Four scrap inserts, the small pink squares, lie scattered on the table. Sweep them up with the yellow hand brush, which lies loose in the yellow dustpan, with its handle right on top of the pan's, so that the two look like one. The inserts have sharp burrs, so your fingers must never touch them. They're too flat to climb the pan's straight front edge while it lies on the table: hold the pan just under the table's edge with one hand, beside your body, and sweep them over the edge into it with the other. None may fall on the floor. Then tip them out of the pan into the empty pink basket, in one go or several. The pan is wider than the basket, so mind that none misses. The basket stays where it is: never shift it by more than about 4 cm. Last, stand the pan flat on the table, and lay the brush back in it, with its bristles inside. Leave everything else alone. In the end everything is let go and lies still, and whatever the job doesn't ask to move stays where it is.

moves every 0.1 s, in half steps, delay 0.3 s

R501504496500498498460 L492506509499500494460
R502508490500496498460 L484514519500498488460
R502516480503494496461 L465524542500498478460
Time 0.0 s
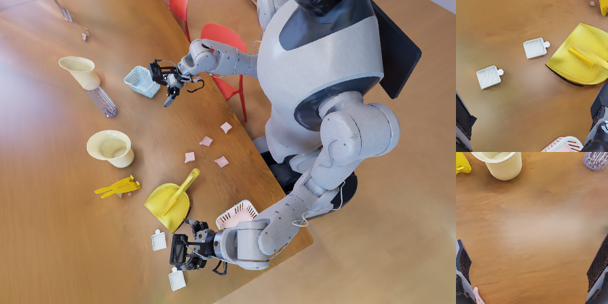C564 R427681403424557471464499593121e544677442 L463679261419558503501496600121e571673302

R503522472503492495480 L454534556500498467461e448494475
R505528464504490491491 L438538575500498461473e426488471
R506534458504488491500 L435546581497498455487
R506540448506486491500 L439542584500494461500
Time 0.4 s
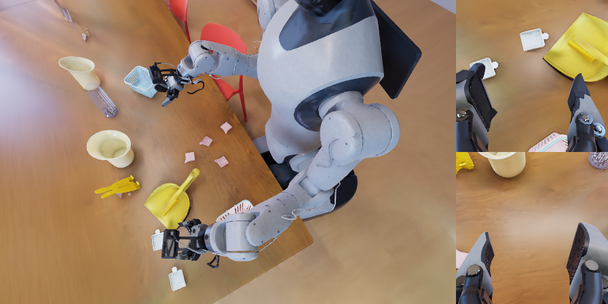C564 R427683401426559469461499592075e543677442 L459684266427569501497496600070e565673302

R507548442506484489500 L446536575500490469500
R508550438504484489500 L460544568497484475500
R508550440504486489500 L470550557491480476500
R509546443504490491500 L478554581497466485500e453480501
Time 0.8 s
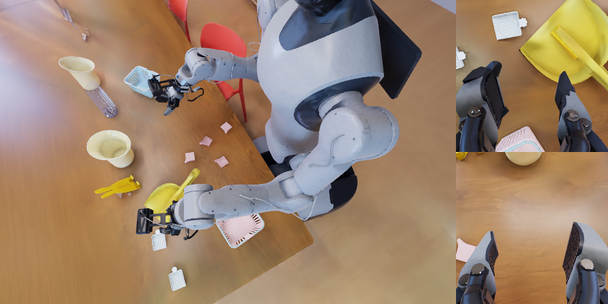C564 R428689393431564466455499589070e540678441 L448692280448585499491496600050e551670299

R509544447504490493500 L486554573491456494500
R507538453503492495500 L500550573493456505500
R506534460503494496500 L512542565493456513500
R505526466 L517538550493462513500
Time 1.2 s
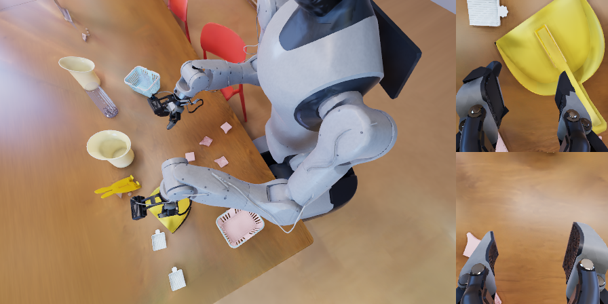C564 R430701380441571462446500584070e536678437 L441703295464592485465501594050e540663291

R505524473501496496500 L516534544496470509500e525522591
R504516478 L511522529496478507500e522516586
R503512484 L513522527503484505500
R502506490 L506510509502492502500
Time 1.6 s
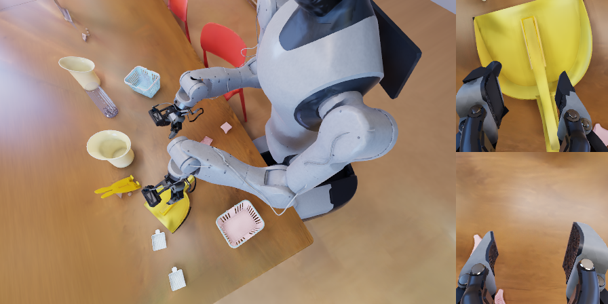C564 R431707373444573461442500582070e534678434 L442711306463587469438502578050e541667304

R501502496 L504504503e503502515
Le502500513
hold
hold
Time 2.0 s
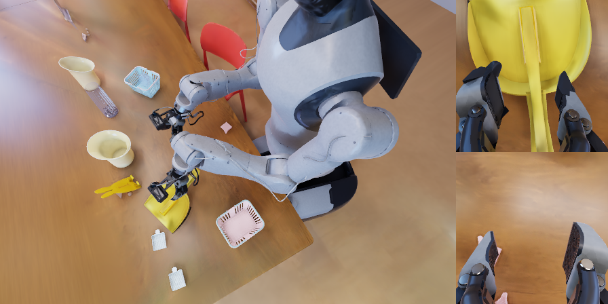C564 R432709371445574460441500581070e534678433 L444714309463586465431500572050e544669314

hold
L500514500503500495500
L498526498506500491500
L495544495513500488500e482490529
L495558495515500485500e475486534
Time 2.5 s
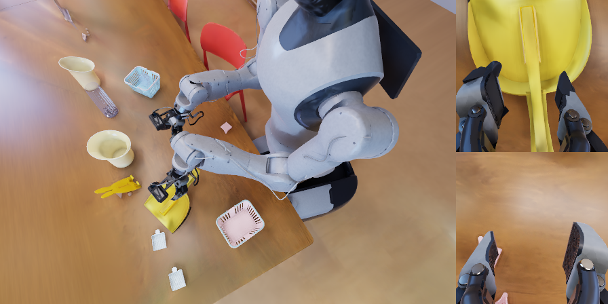C564 R432709371445573460442500581070e534678433 L444714309464587465431500572050e544669316

L500560500515498487500
L497548495508498491500
L496536497
L496528499
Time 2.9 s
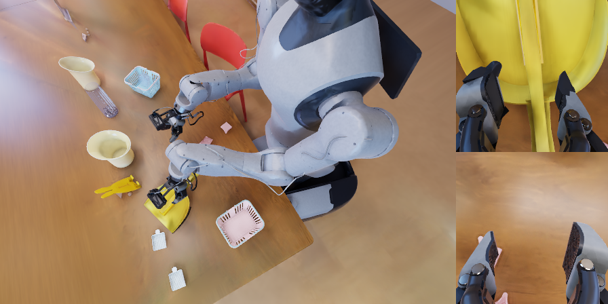C564 R432709371445574460442500581070e534678433 L444724309472592473431500573050e540667319

L498514502
hold
hold
hold
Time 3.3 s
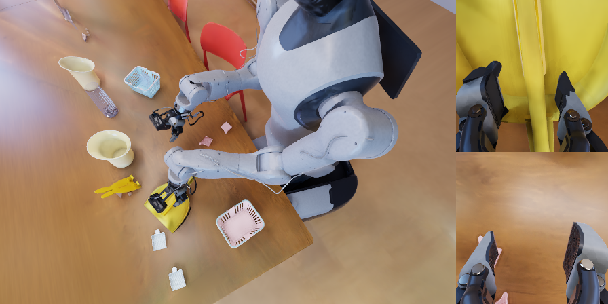C564 R432709371445574460442500581070e534678433 L443731308475593474431501572050e538666319

L498498502500500502460
L498498500500500500460
L500500500500500500463
L500500500500500500481
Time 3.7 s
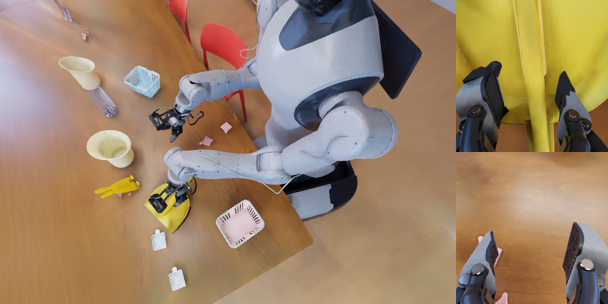C564 R432709371445574460442500581070e534678433 L443732308475593474431501572044e538666320

L500500500500500500481
L500500500500500500481
L498486500497502504490
L496470497497502505490
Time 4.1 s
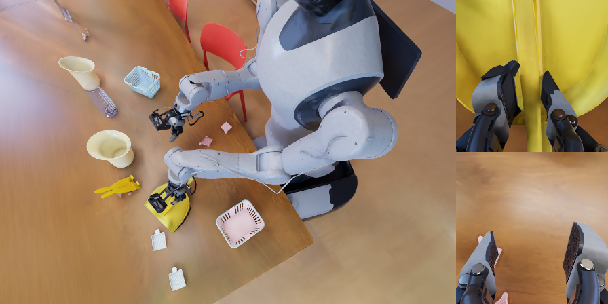C564 R432709371445574460442500581070e534678433 L443731308475593474431501572020e538666320

R509502485500498500500 L492448490492504509490
R518504471502496500500 L485432483489506512490
R535506438500490500500 L474438477491520515490
R547508416500486498500 L468452467493532513490e509506473
R559510396500484498500 L462466454494540509490e502502460
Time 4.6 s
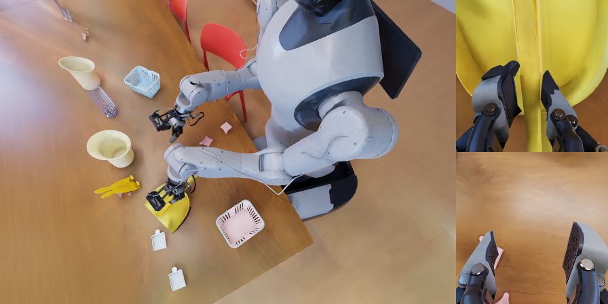C564 R432709370445574460441500581070e534678433 L442726307471592473432500573020e539667319

R564508384500482500500 L457470451496546509490
R564508382498482500500 L454468444496546509490
R561506386498482498500 L454468444496546509490
R554506405500486498500 L456470446494544509490
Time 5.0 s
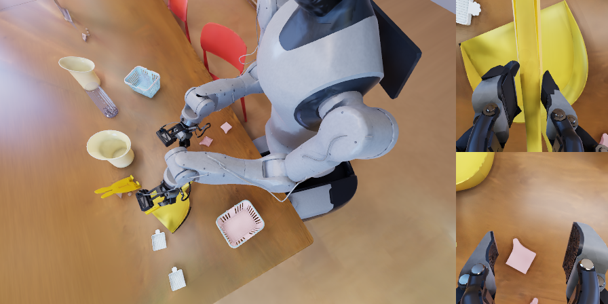C564 R442711352449574456434499575070e535678427 L434715302456587480455498589020e541667312

R543502419500488500500 L459474447495542507490
R529502445500490500500 L466478457496534507490
R520500463498494500500 L469480459497526505490
R509500484 L481488474497518504490
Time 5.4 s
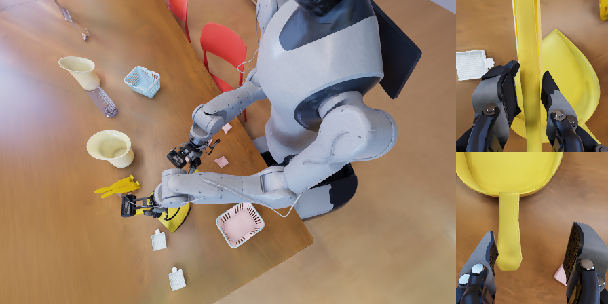C564 R453712333455575452427499568070e536677419 L426710294446584494485498599020e538665301

R504500493 L486488479500510502490
L494496491
L496496491
hold
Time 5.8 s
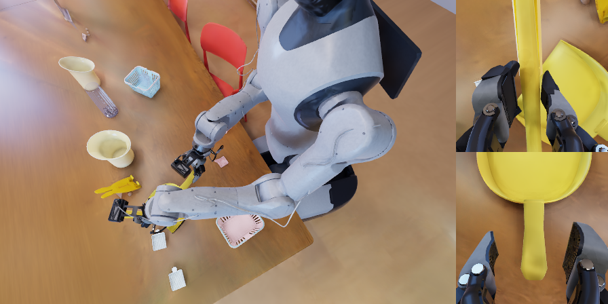C564 R457713325457575449424500564070e536677415 L420706287443582505508500600020e534661293

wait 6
R500512500
R498526500500500502500
R498548500498500502500
R498566502498500502500
